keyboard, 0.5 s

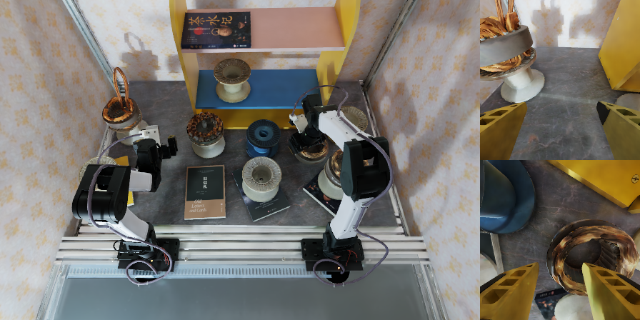R 224 876 543, -8 98 17, 90 0 44, 57. L -327 860 568, -14 38 91, 99 1 15, 93. Camera 949, -1 87 48, 100 1 0

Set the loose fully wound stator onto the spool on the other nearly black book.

R> a1 f14 w2 x1
